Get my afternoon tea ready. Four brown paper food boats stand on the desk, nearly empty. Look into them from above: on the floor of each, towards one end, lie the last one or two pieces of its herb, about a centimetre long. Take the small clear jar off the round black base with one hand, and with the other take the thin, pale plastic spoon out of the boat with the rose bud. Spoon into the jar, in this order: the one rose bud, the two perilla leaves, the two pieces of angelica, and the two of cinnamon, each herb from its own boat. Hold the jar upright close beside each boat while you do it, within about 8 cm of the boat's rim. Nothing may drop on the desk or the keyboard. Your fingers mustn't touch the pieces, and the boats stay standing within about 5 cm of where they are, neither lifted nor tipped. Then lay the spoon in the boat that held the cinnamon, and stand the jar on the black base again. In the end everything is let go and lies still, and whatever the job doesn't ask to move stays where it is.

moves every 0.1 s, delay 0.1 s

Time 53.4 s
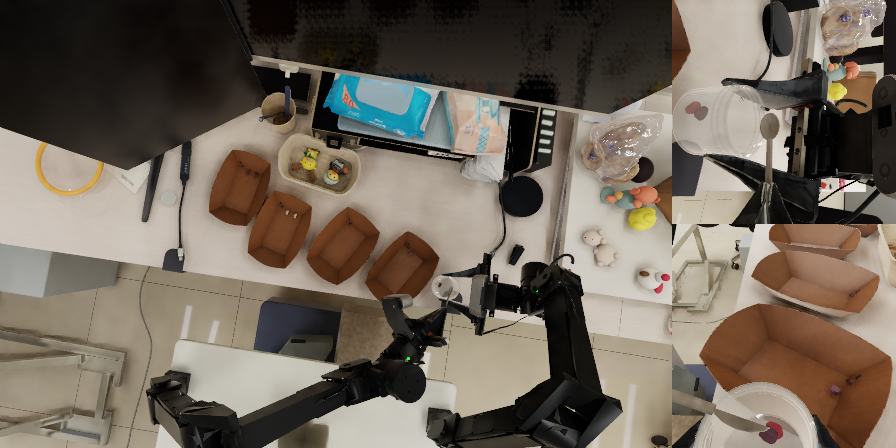C587 R556712230408537513514501599049 L555700221571538559537408513003

L496507502503504506499
L492507506514513518499
L488504509522519525499
L485502511529523530499
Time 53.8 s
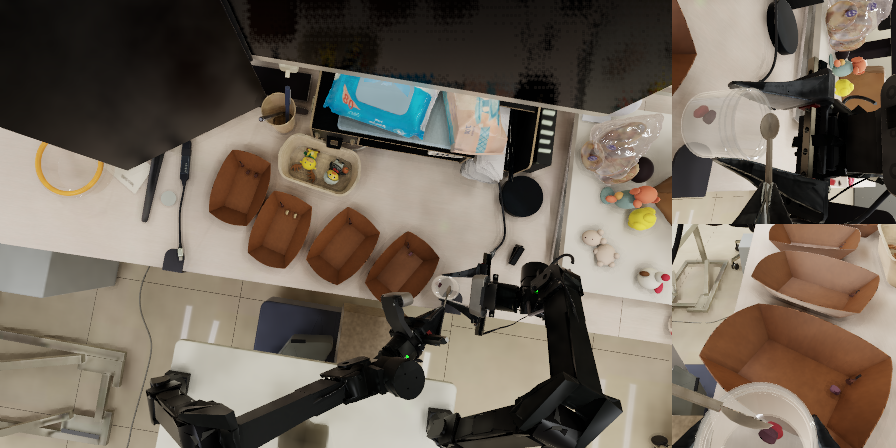C587 R556712230408537513514501599049 L554701222572540557546412504003

L484504511533525533499
L482513509526523533499
L480518508518520532499
L475526509510518534499
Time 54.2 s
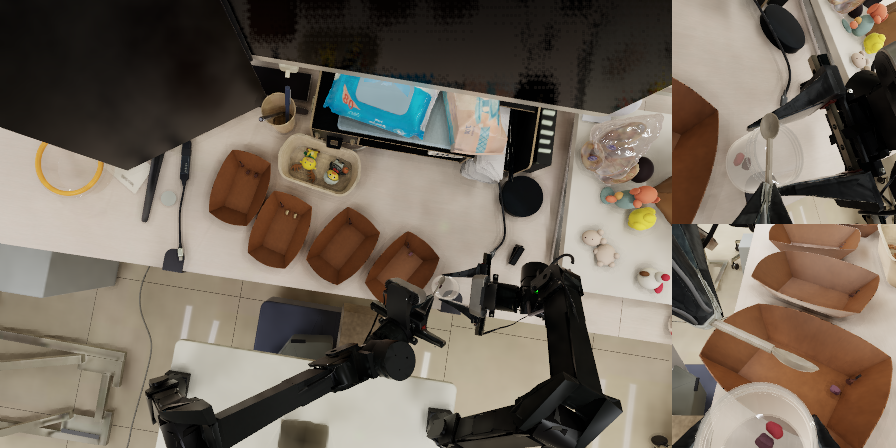C587 R556712230408537513514501599049 L548701227570549552570439463003

L473528510506519536499
L471530511505520536499
L470534511506522537499
L472537508505521534499
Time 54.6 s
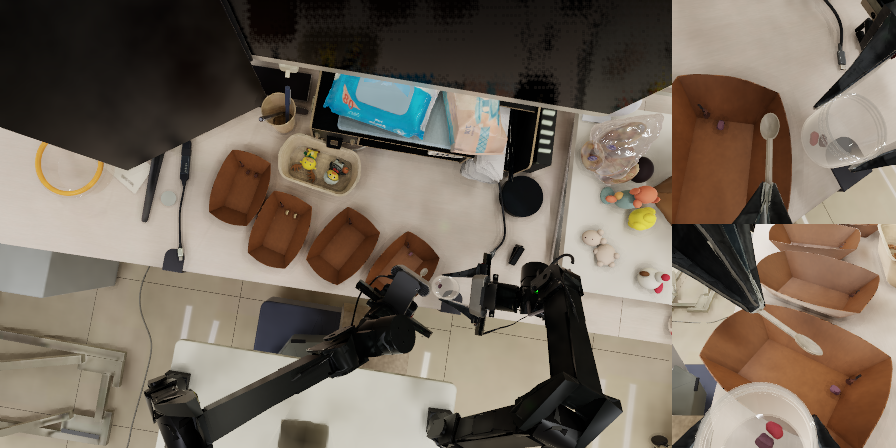C587 R556712230408537513514501599049 L539708233557570544577473443003

L474534505504521530499
L485527504502515520499
L493523504501510513499
L498520503500505507499
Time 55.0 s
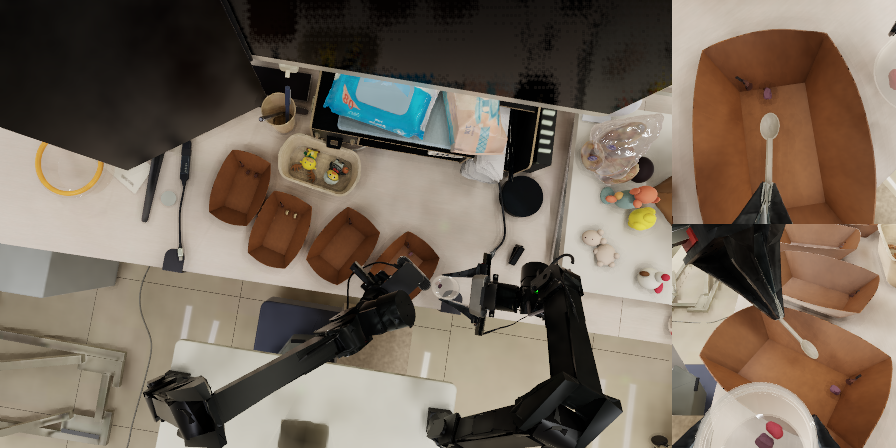C587 R556712230408537513514501599049 L532717236542583537568498427003

L500518502499502504499
L500512501498501502499
L500508499
L500505498
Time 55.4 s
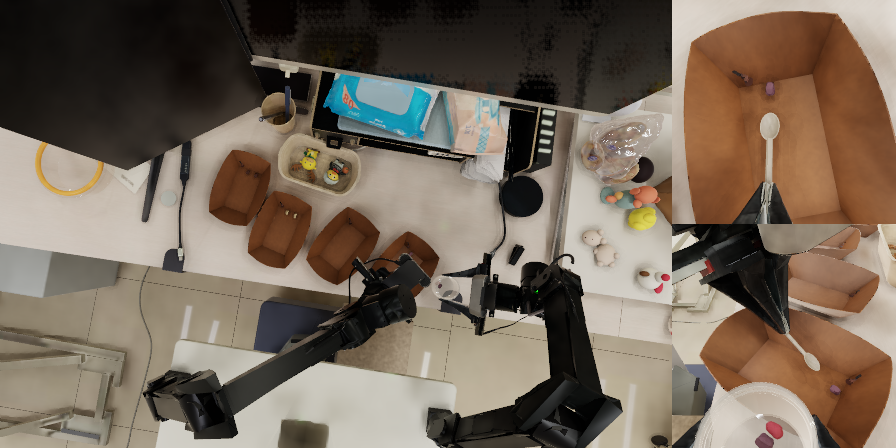C587 R556712230408537513514501599049 L531721237540584536567501425003

L500505498
L500505498
L500505498
L499504498
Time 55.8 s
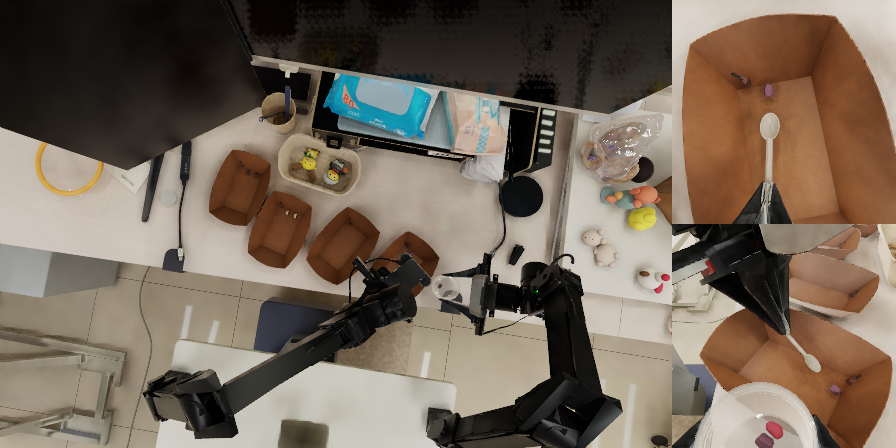C587 R556712230408537513514501599049 L532722237540584536566500425003

L498503499
L499502499
hold
hold
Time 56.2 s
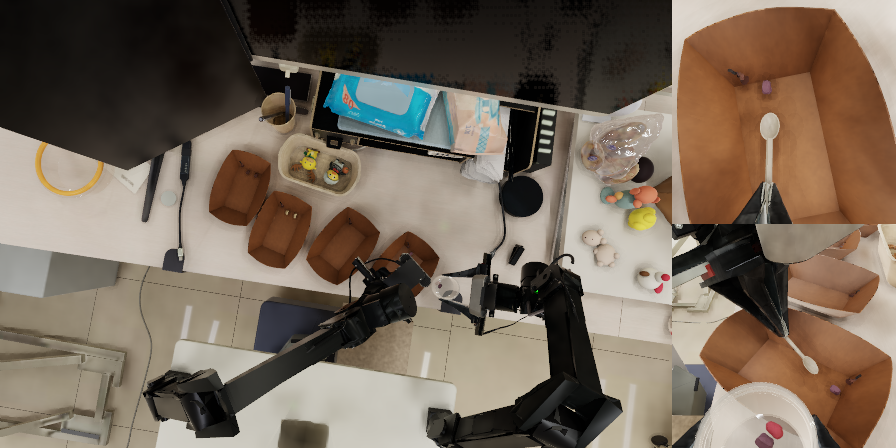C587 R556712230408537513514501599049 L532722237540585535566500425003

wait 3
L501502501
L502503502500500501499
L503506504
L503507505499500502499
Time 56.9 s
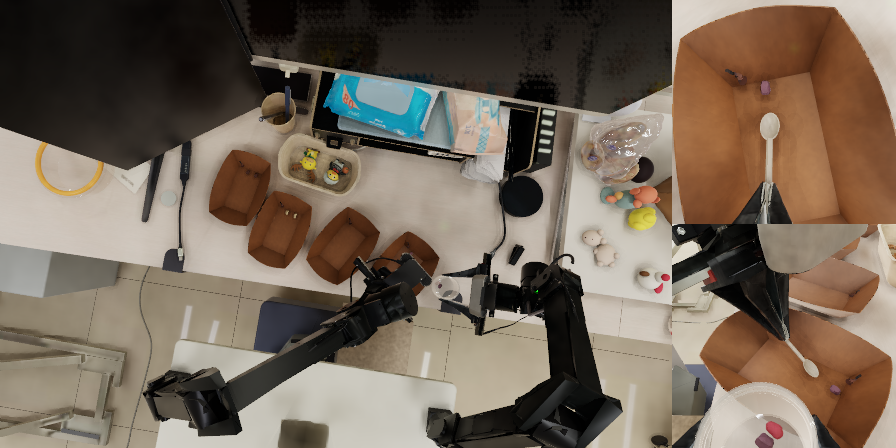C587 R556712230408537513514501599049 L532723237539585535566501425003

L504507506
L504505506
L504504506
L504503506
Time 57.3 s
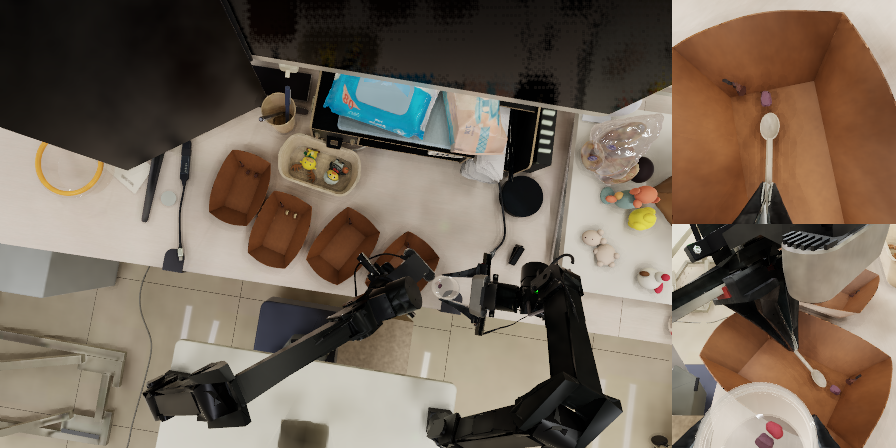C587 R556712230408537513514501599049 L534726239538586534566501425003

L504502506
L505501506
L505501506
L504501506
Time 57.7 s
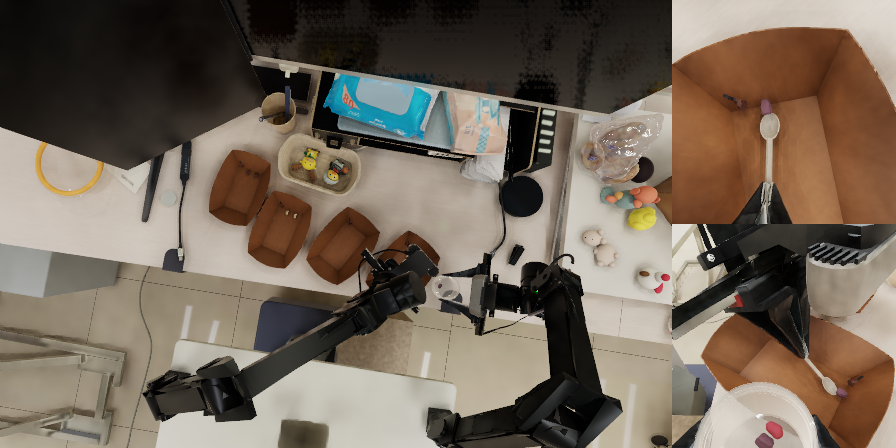C587 R556712230408537513514501599049 L536726241538586534566501425003

L502501505501499499499
L501501504502499498499
L501502503505500495499
L499501502506500494499
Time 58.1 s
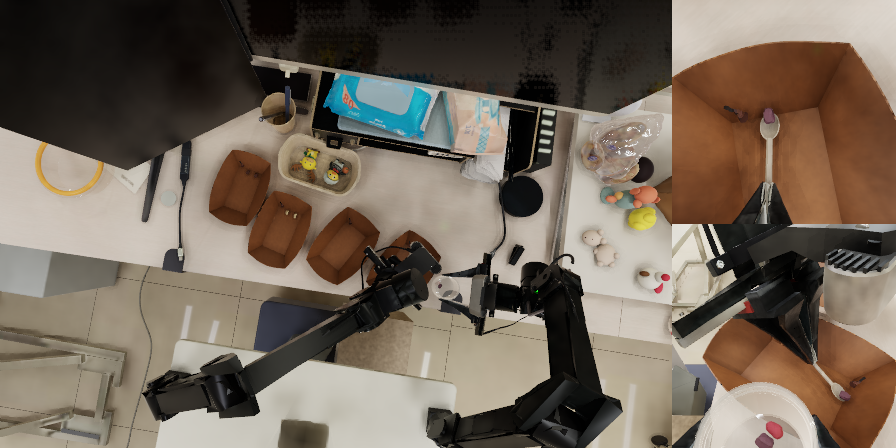C587 R556712230408537513514501599049 L538726243540585535566500425003

L499500503507499493499
L500500503507499493499
L501499504508499491499
L501497504509499490499
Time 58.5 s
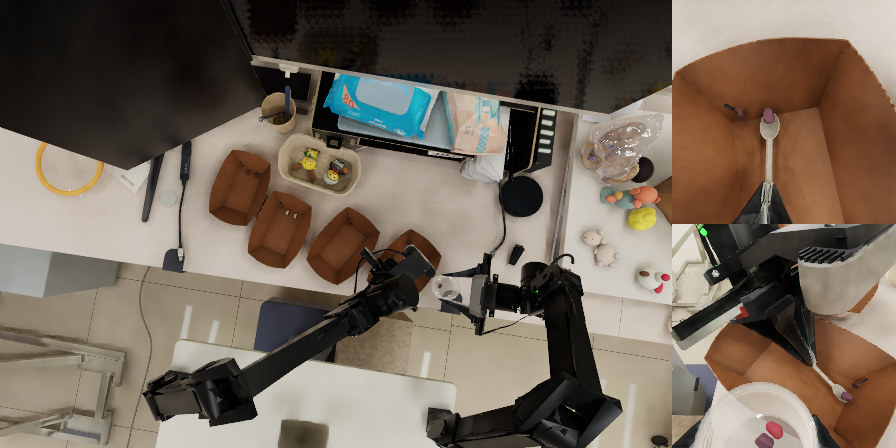C587 R556712230408537513514501599049 L538728243547578541566500425003

L502496504510499490499
L502495505510499490499
L502491505510499489499
L502489505510499488499
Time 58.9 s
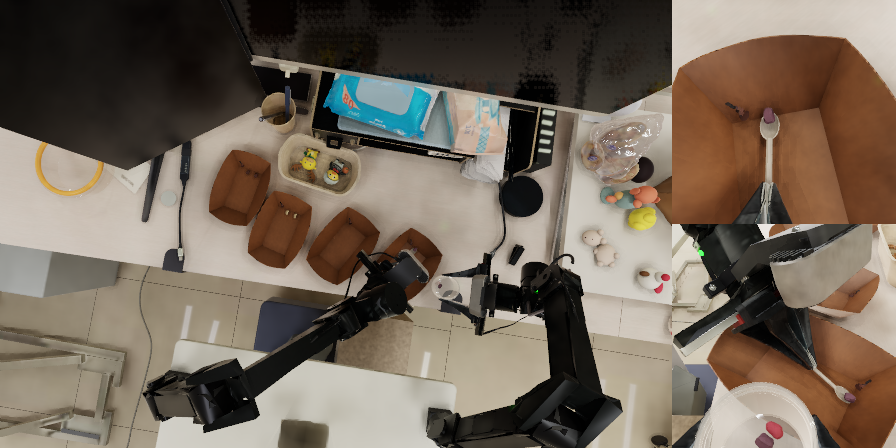C587 R556712230408537513514501599049 L537729243554569548566501425003

L503483504512499486499
L503478502513500485499
L502473501513500485499
L502471502512499485499
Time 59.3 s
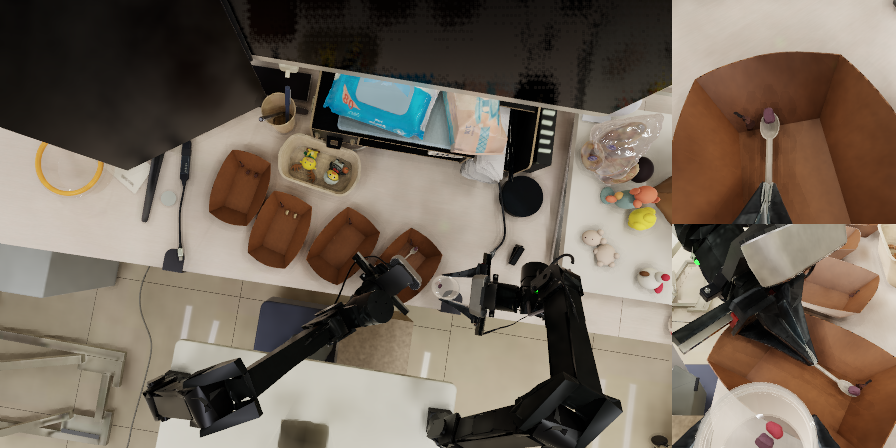C587 R556712230408537513514501599049 L537727244563554556566501425003

L501467501509499489499
L499464500506499492499
L498465499504499495499
L498470499502499497499
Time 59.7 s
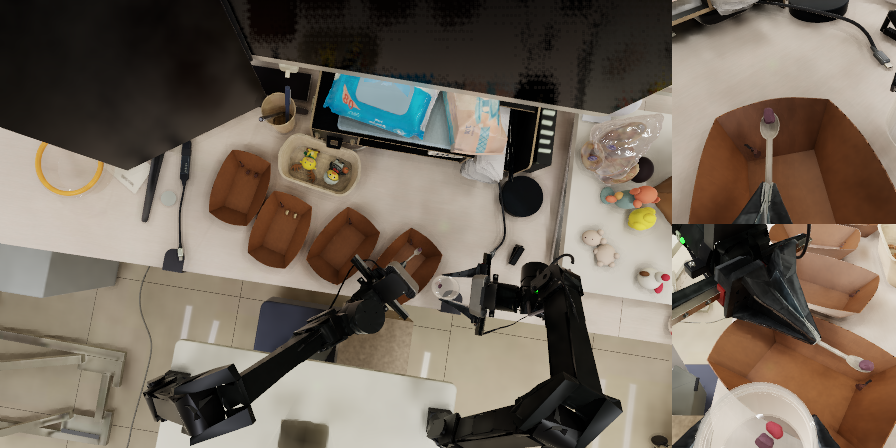C587 R556712230408537513514501599049 L538718243568542560566501425003

L497481498
L497488499
L498492500
L499494500
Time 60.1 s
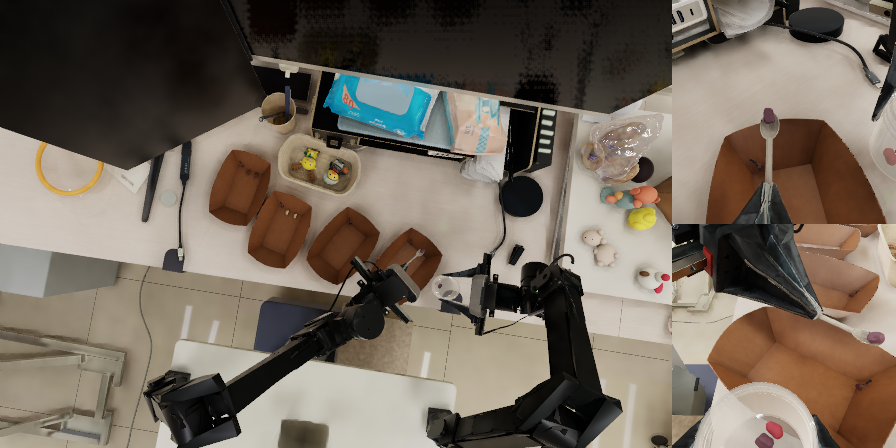C587 R556712230408537513514501599049 L537712243568541560566501425003

L499495501
L499495501
L499494501
L499494501
L500495501
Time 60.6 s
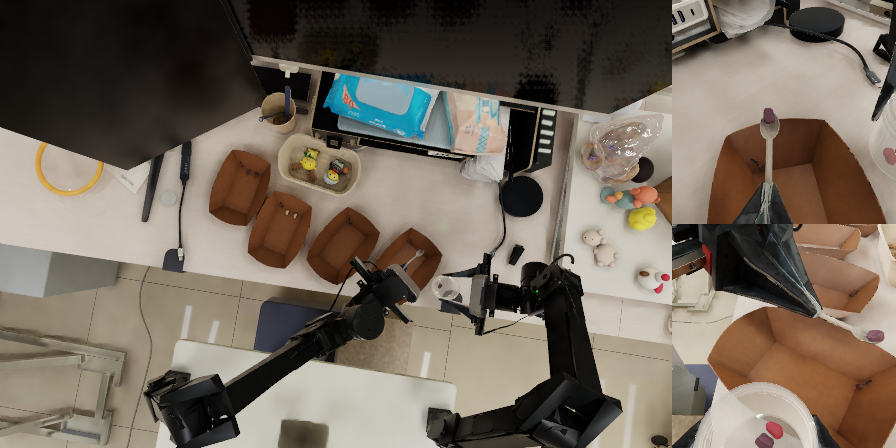C587 R556712230408537513514501599049 L537711243568541560566501425003

L500498500
hold
hold
hold
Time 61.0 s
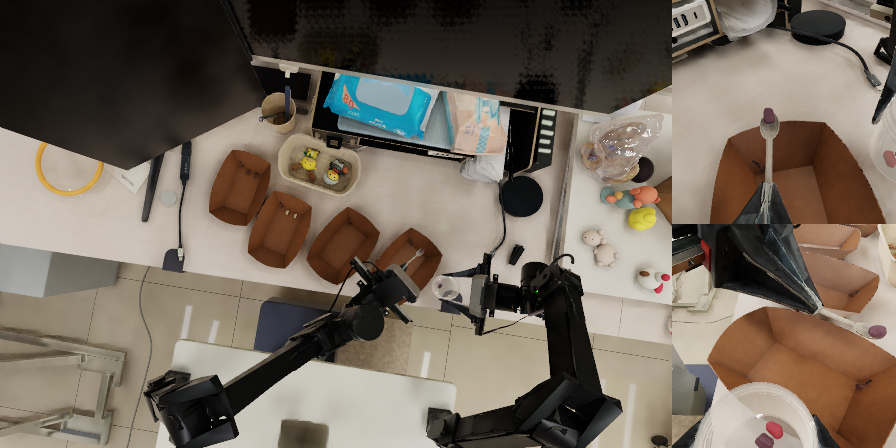C587 R556712230408537513514501599049 L537711243568541561566501425003

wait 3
L503498496
L506497492
L512495482
L517493475
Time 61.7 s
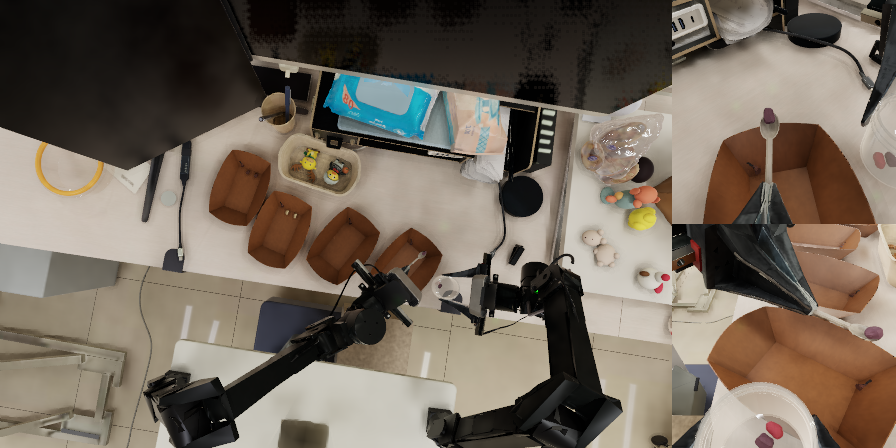C587 R556712230408537513514501599049 L538710241568540561566501425003

L520493470500501500499
L521494470
L519497472499501502499
L518499473
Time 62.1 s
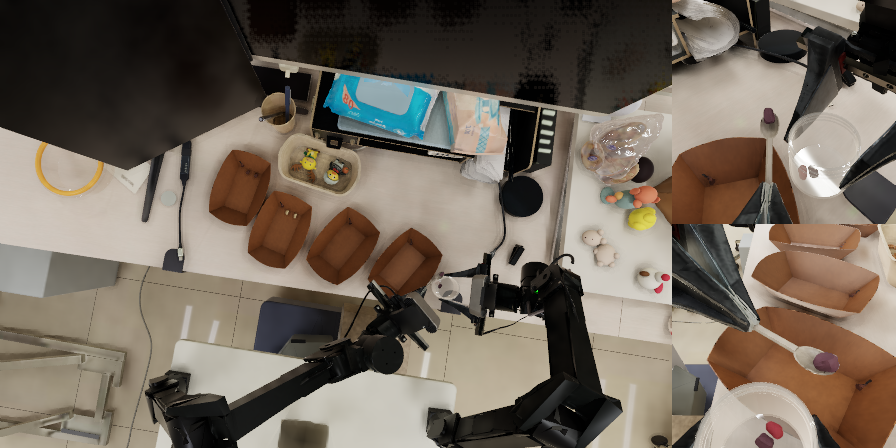C587 R556712230408537513514501599049 L547705230570538560565501424003

L513502481495498500499
L508504487492496498499
L504506494482491490499
L503507497473487484499
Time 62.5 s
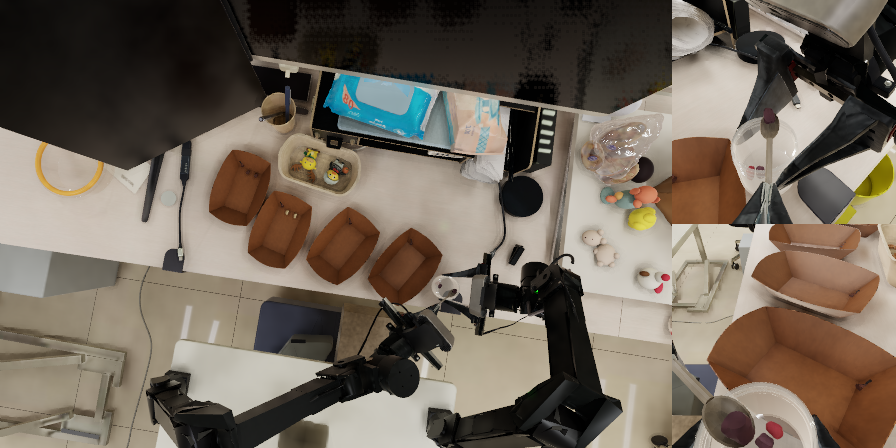C587 R556712230408537513514501599049 L552703222571539559566493425003

L505506496465482475499
L506506495460478469499
L506504495456477465499
L506501498453477464499
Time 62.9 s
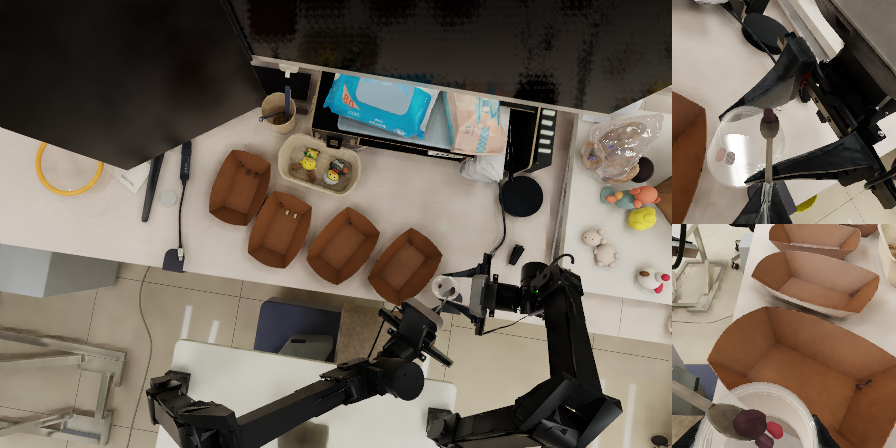C587 R556712230408537513514501599049 L553703221570541559570445454003

L505498501457478467499
L505499500462479470499
L503503500473485480499
L502505500482489487499
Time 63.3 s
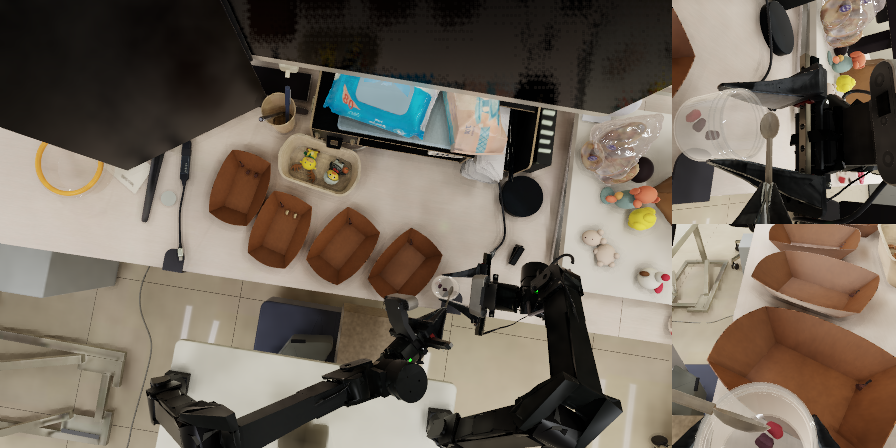C587 R556712230408537513514501599049 L555700221571539559544411506003

L499505502494497498499
L496505503503504507499
L491505508516514519499
L486503511525522528499
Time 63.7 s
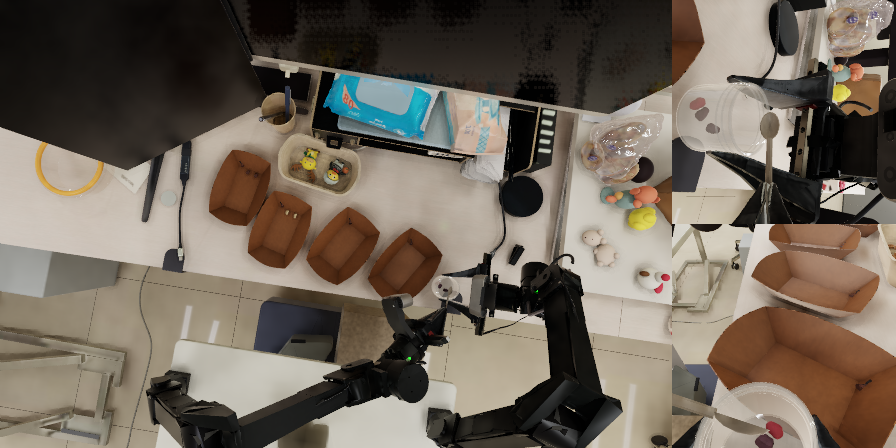C587 R556712230408537513514501599049 L555701221571541558542410512003

R495500503 L484501514530525531499
R490499505 L483502512532524531499
R478497512 L476506510523517526499
R468494517 L469507510515510521499
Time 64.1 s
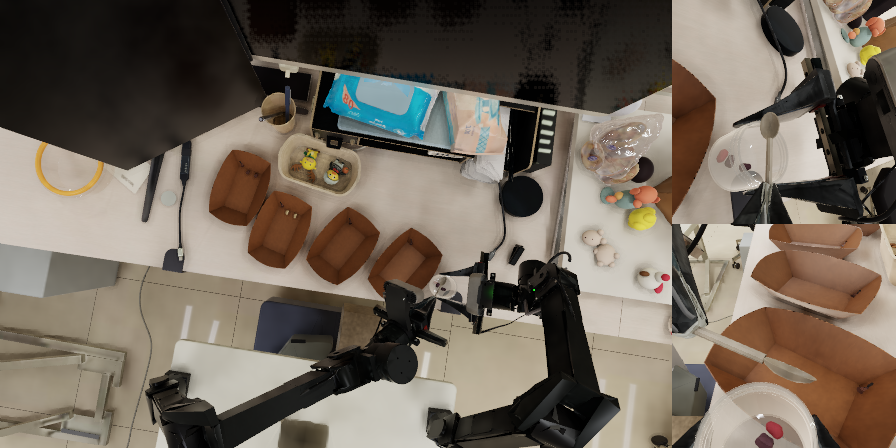C587 R553713231408538512513501599049 L549700227570546554567432471003

R455493525501499501490 L455508514508505519499
R446493530 L444509518506503519499
R439493534500499501490 L435510521504501521499
R437492537 L433511521504502522499
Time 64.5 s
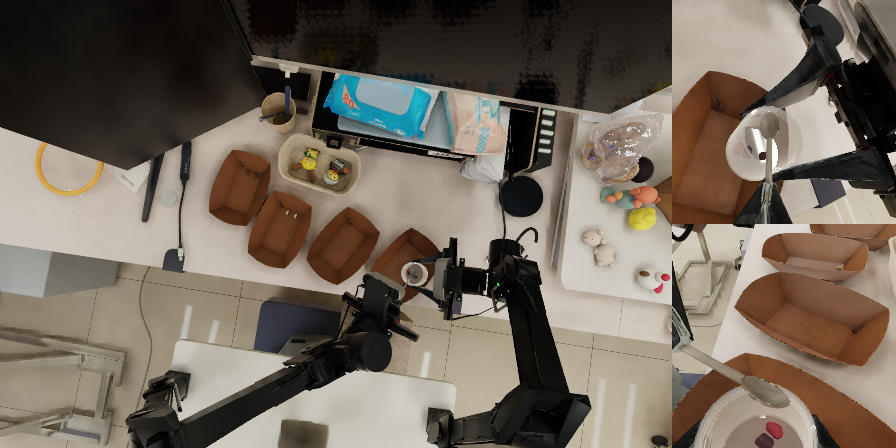C587 R536711239408539509510501600049 L531701232562556556578453460003

R437494537500500502490 L431512520503502522499
R437494537 L431513519503503522499
R439495537500500502490 L430513520502504523499
R440498537 L431513520502504523499
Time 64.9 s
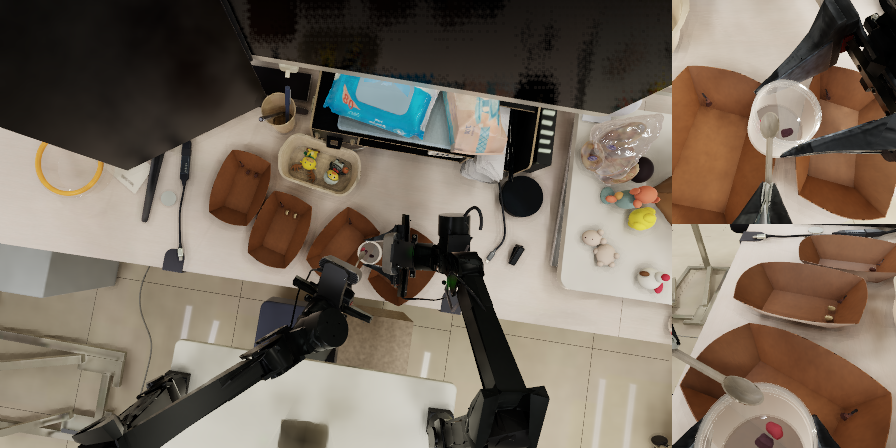C587 R512711250408538506507502600049 L505703240547566558587475458003

R450498532501500500490 L434516518500505522499
R458498527 L437519516499505521499
R472496518 L448525512495505517499
R483495514 L458531509492504513499
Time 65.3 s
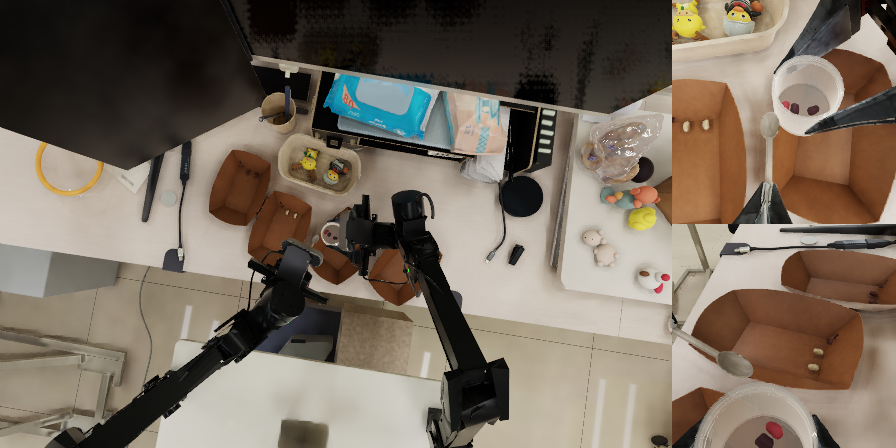C587 R493712259408539504506504600049 L481706248533574558589496455003

R492496509 L469531508491503509499
R496497507 L475533507490502507499
R498497505 L483531505492502505499
R498497505503500501490 L491526504494502504499
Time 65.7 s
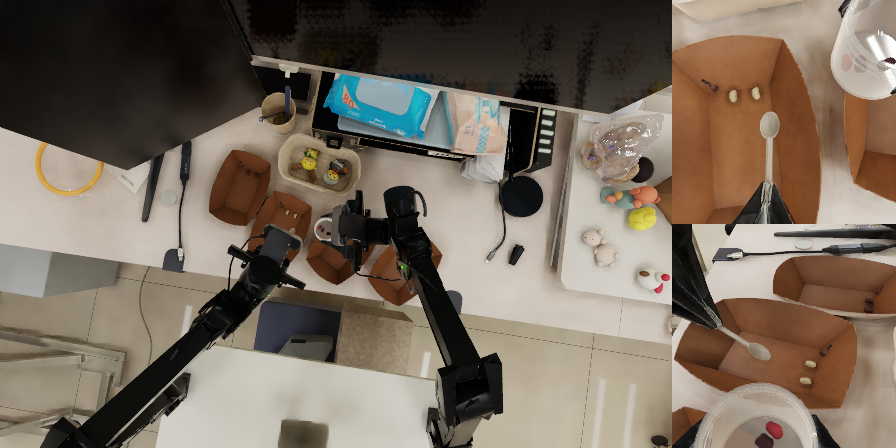C587 R491712261408539505507504600049 L469716253526582551589501454003

R498496505503500501490 L499520505496502502499
R498496504503500501490 L502516505
R499496503 L503510503
R499498501 L501505501
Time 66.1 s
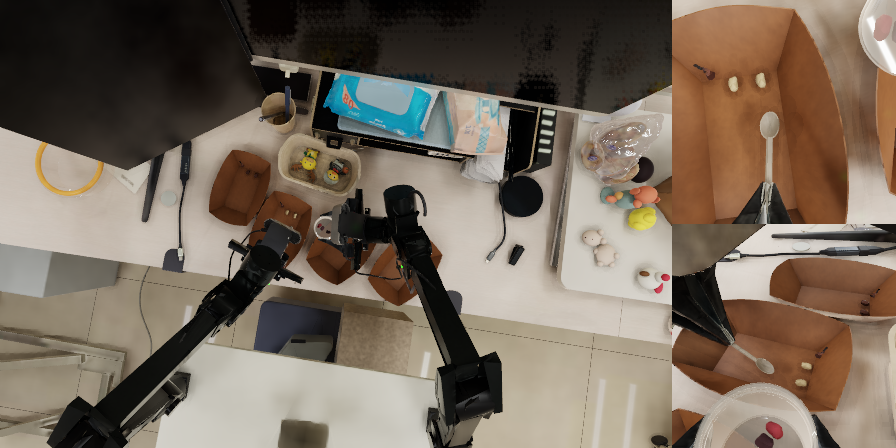C587 R491712262408538505507503600049 L468722254524584548588501453003

L501503500
L500503499
L500503499
L500504499
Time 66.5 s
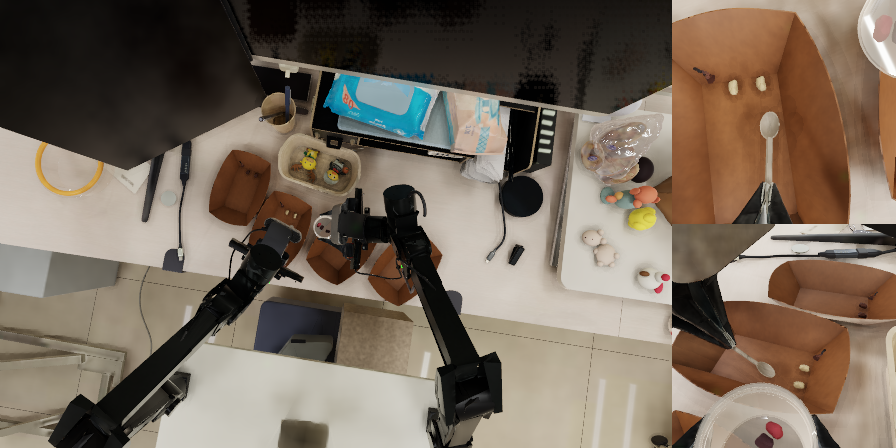C587 R490712263408538506507502600049 L468722255525584548588501453003

L500503499
L499502499
hold
hold
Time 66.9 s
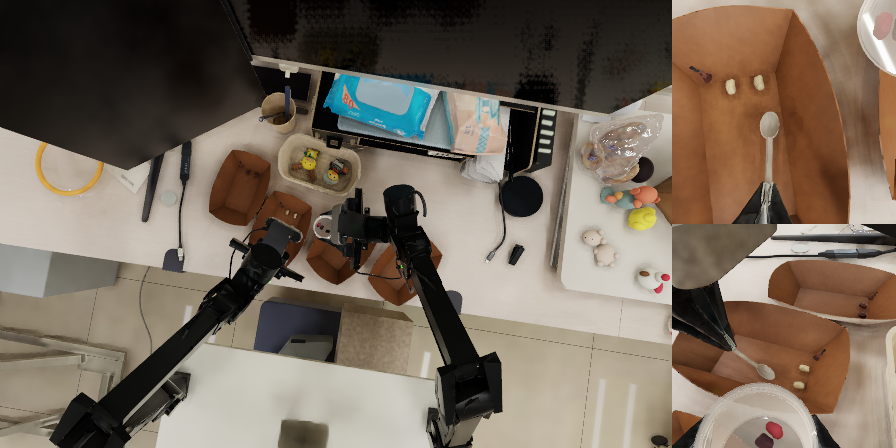C587 R490712263408538506507502600049 L468723254525585547588501452003

hold
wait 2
L500501502
L500502504
L500503506499500501499
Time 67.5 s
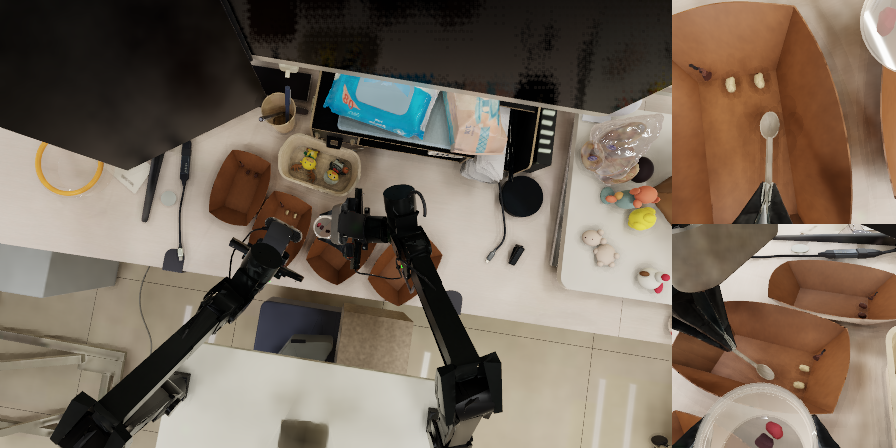C587 R490712263408538506507502600049 L468724255524585546588501452003

L501504508498500501499
L501504508
L501505507
L502503507
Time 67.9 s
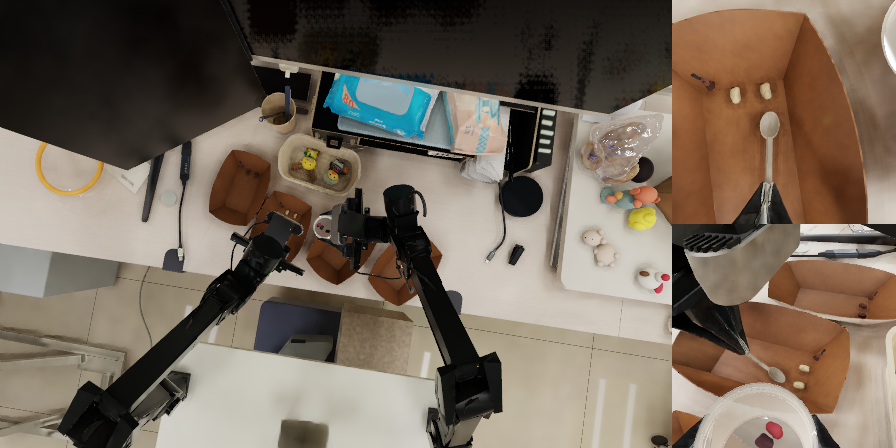C587 R490712263408538506507502600049 L468725257523586545588501452003

L503503507
L504501508
L504500508
L503500507
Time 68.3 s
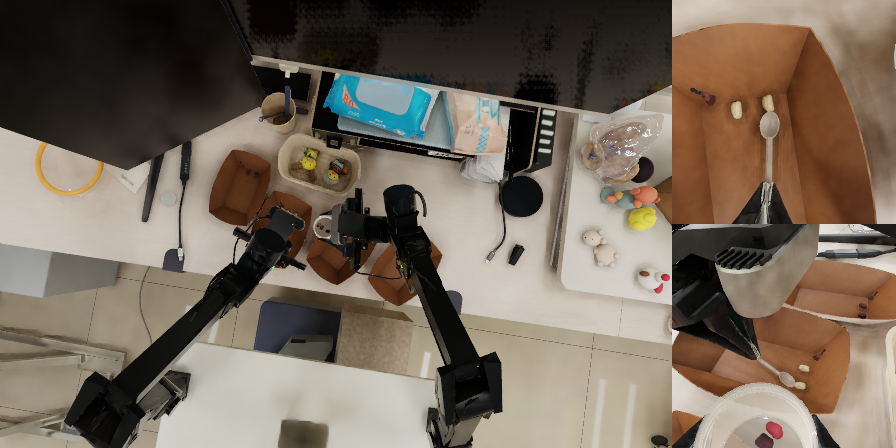C587 R490712263408538506507502600049 L469726260523586545588501452003

L503500507
L503501506
L503501506
L502501503502500499499
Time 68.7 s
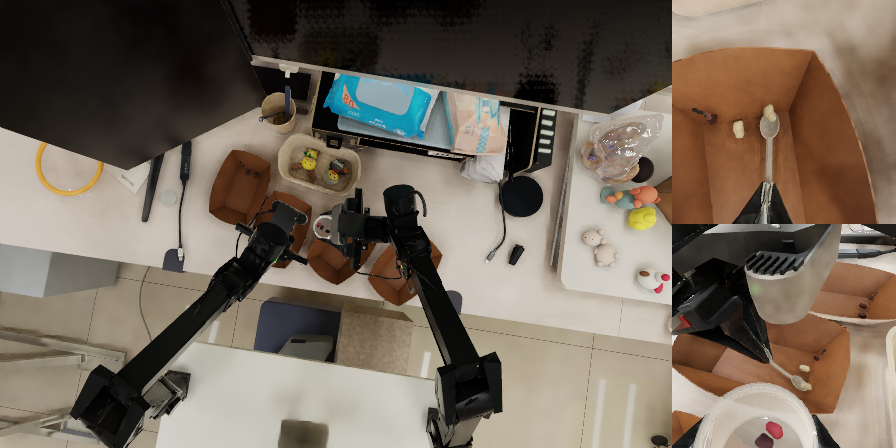C587 R490712263408538506507502600049 L471726263524586545588501452003

L500501501505500497499
L500501501508500496499
L500501501508500496499
L500499502509500495499
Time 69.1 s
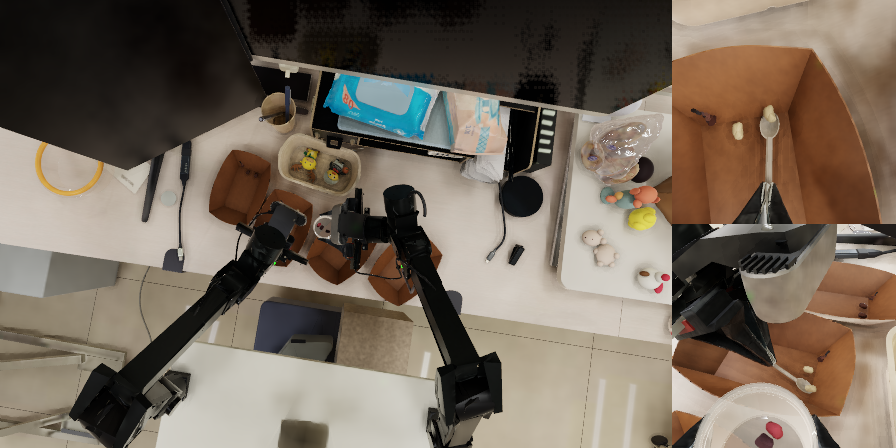C587 R490712263408538506507502600049 L471727264527583550588500452003

L500499502510499495499
L500498503511499494499
L501496505512499494499
L501495506513499494499
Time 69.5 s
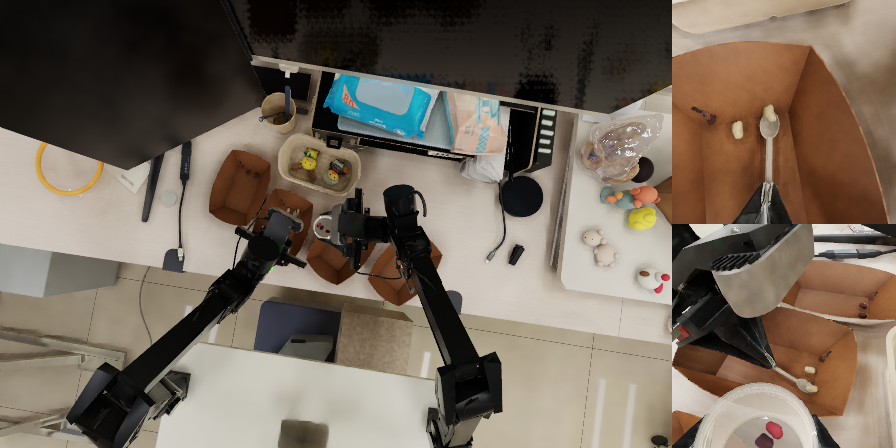C587 R490712262408538506507502600049 L471728264532575558588500452003

L502494506513499493499
L503491505513500493499
L502490504513500493499
L501487502515500492499
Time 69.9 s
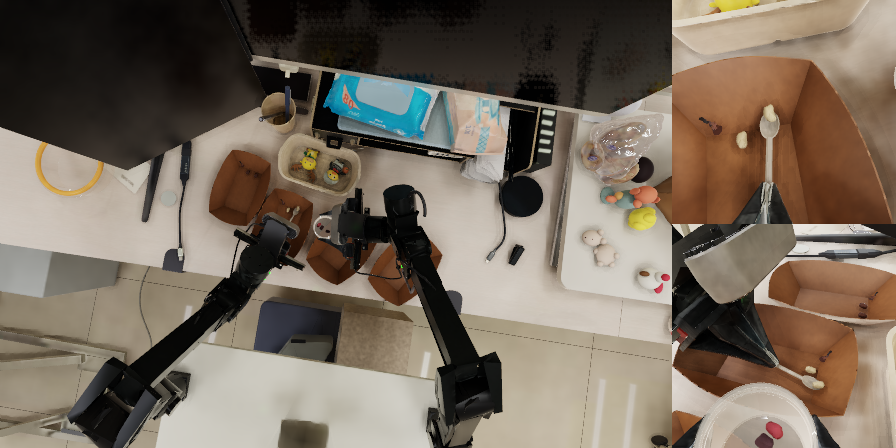C587 R490712262408538506507502600049 L471727265537564567588500452003

L501484502517499491499
L501480502516499491499
L501477502515499492499
L500472500510499494499
